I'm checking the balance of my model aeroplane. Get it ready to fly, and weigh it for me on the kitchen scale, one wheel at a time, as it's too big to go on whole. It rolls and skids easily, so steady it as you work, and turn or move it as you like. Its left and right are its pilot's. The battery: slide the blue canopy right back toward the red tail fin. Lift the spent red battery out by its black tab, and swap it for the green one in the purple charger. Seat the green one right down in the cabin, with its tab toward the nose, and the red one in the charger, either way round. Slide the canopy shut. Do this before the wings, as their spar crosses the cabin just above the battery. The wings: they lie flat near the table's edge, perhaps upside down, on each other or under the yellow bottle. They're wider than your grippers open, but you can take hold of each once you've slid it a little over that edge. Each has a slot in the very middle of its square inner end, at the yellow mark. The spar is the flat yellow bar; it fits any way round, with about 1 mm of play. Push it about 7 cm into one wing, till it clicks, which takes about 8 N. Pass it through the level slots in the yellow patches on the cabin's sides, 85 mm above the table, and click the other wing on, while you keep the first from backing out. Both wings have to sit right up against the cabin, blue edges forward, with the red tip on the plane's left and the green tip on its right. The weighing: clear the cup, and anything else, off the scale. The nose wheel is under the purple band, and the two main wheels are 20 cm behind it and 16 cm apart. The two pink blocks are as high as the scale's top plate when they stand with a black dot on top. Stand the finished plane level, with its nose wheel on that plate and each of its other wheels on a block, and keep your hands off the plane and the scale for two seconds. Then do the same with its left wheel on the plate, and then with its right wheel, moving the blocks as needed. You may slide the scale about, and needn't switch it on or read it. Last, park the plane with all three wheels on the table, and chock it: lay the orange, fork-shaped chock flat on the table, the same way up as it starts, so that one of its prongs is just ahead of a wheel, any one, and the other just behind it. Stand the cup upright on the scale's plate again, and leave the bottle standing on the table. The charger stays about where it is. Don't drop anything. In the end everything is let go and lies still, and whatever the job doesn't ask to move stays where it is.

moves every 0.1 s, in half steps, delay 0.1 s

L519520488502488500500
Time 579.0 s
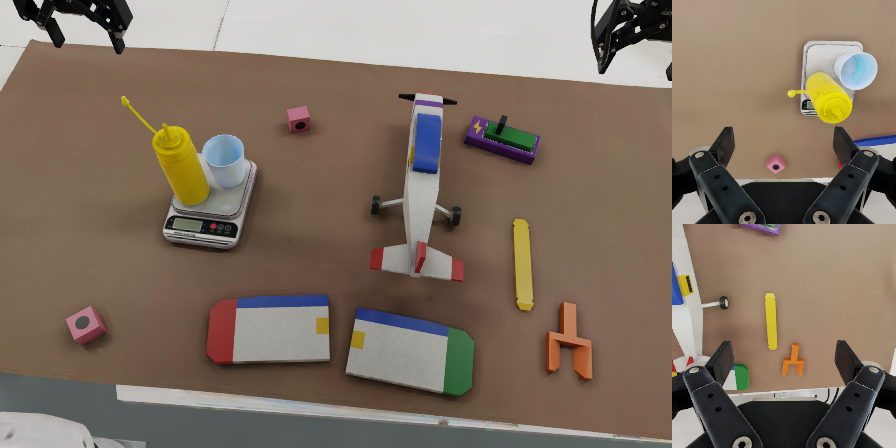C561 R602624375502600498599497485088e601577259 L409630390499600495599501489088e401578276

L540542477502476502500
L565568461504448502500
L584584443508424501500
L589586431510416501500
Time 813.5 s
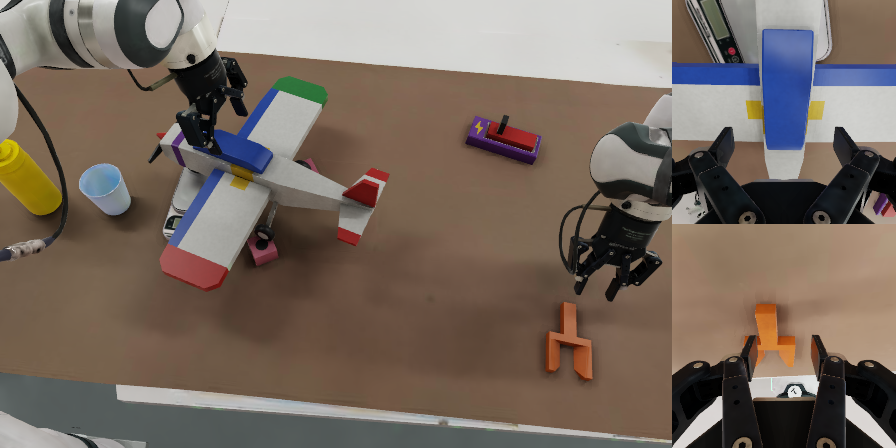C561 R613700324489587453598500478050e604576256 L456665380523597491537500593088e405578274

L512500493495502490500
L513500493495502492500
L513500493495502492500
L513500493496502494500
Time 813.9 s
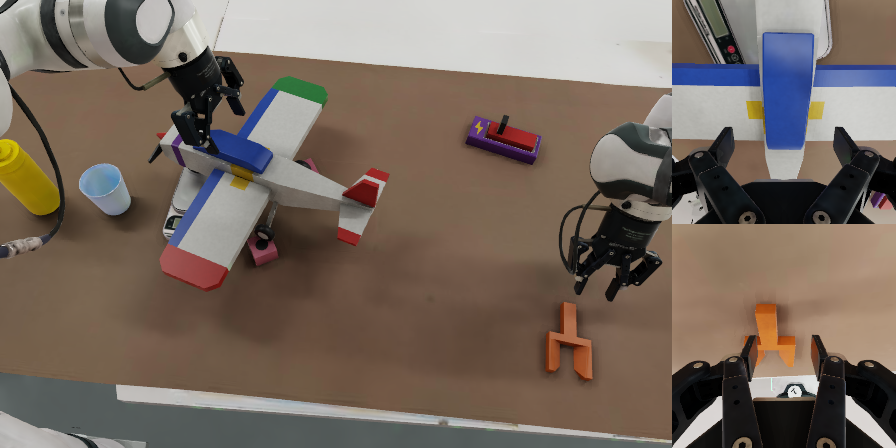C561 R613700324489587453598500478050e604576256 L456665380525596490538500593088e404578274

L510500497
L506500500
L504500502
hold
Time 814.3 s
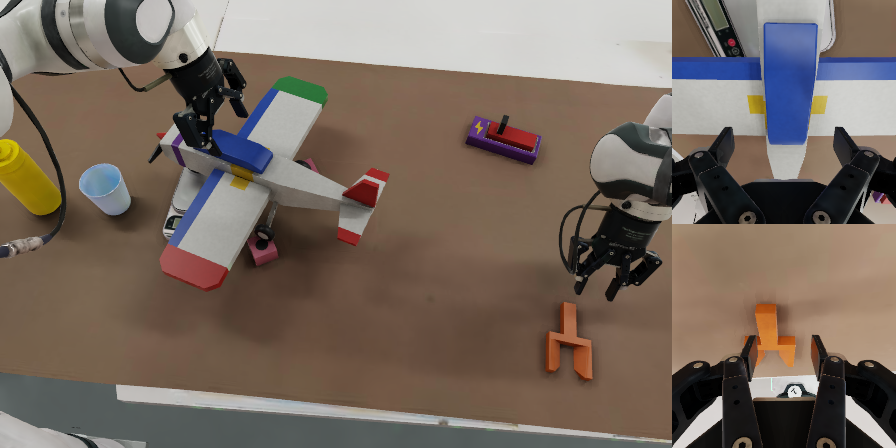C561 R613700324489587453598501478050e604576256 L457666379527596488538501592088e404578274

L500498504
L500498504
L500496504
L500496504
L500496504
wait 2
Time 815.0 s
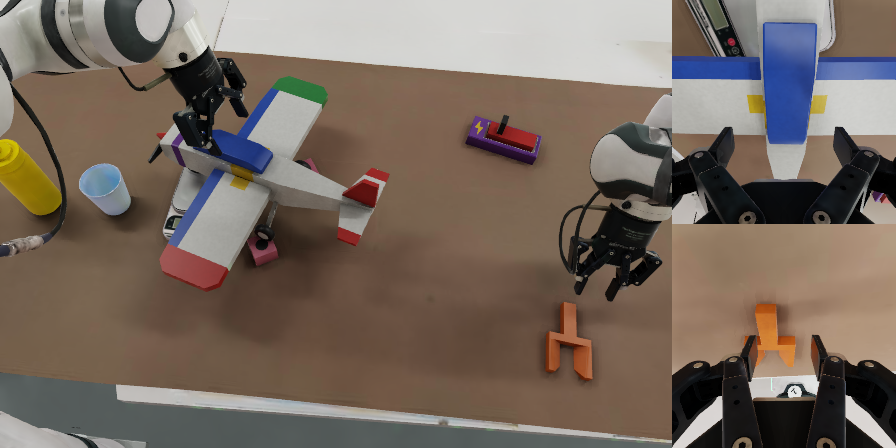C561 R613700324489587453598501478050e604576256 L457665379527596488538501592088e405578274

hold
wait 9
L506520498
L510538495
L517562493
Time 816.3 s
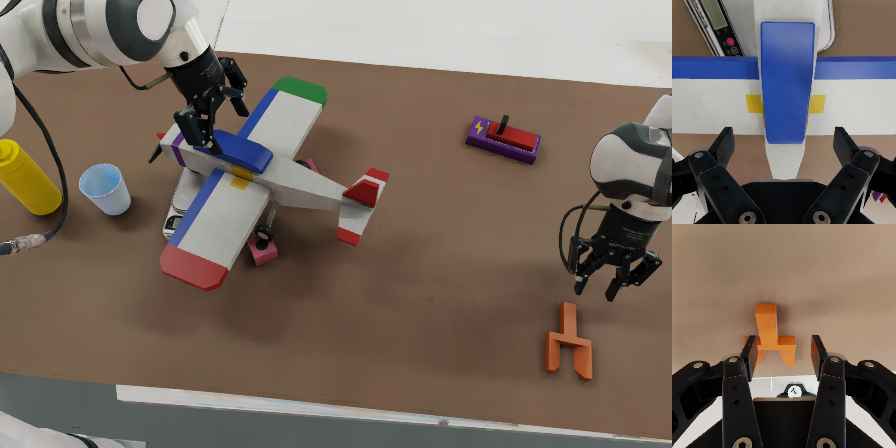C561 R613700324489587453598501478050e604576256 L458666379526596487539501592088e405578276

L521580490
L521582490
L521574488
L517558489
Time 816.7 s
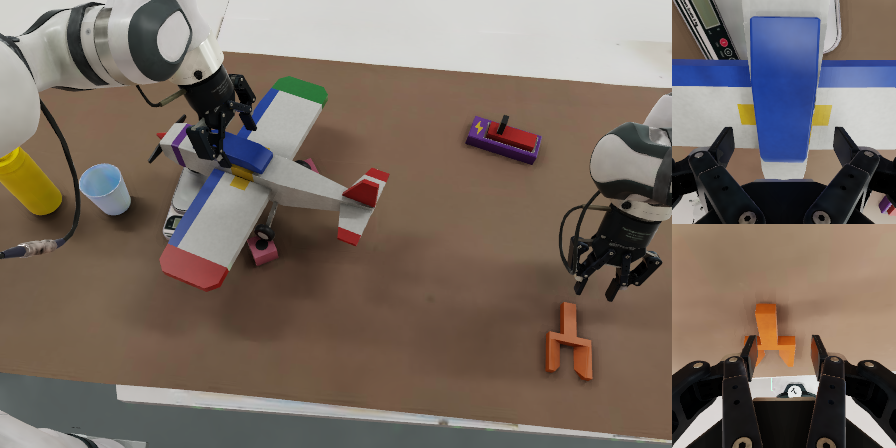C561 R613700324489587453598501478050e604576256 L460676379525596487539503592088e407579278

L513544489
L509528491
L505516492504498496500
L504510494504498496500
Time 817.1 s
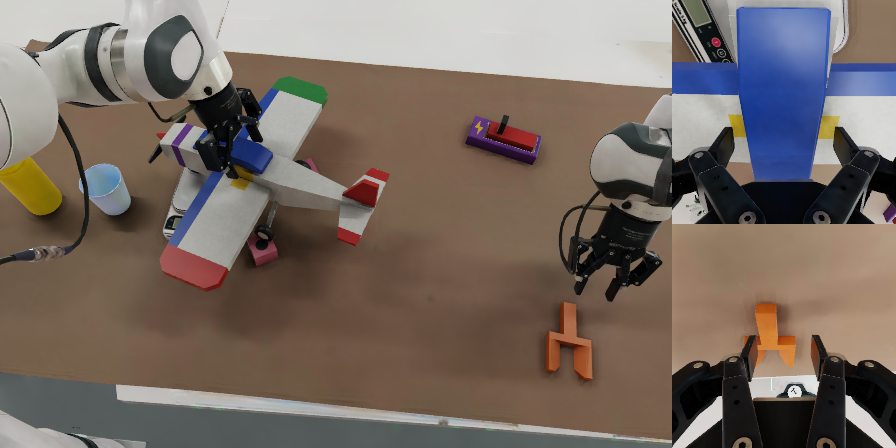C561 R612700324489587453598501478050e604576256 L462681378525596486539503592088e407580279

L504508494
L502508494
L502508494
L499506492504500498460
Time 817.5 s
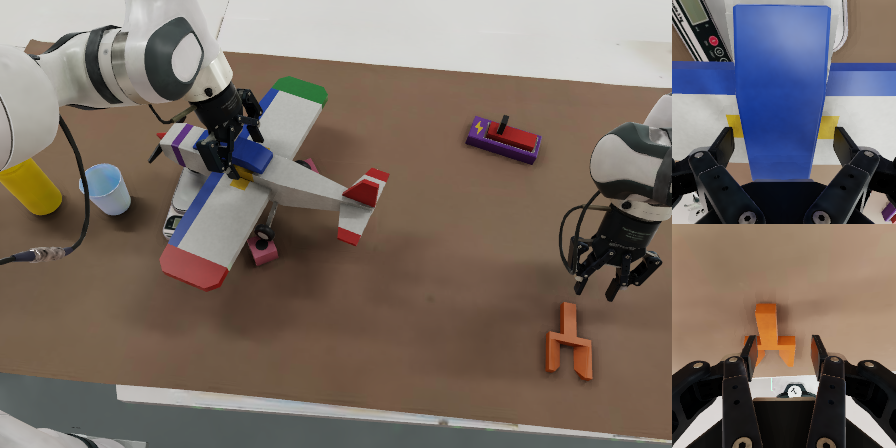C561 R612700324489587453598501478050e604576256 L462682378526596487538502592088e407580279

L499502492502500500460
L497496492502500500460
L496492494502498500460
L494496494500498500460
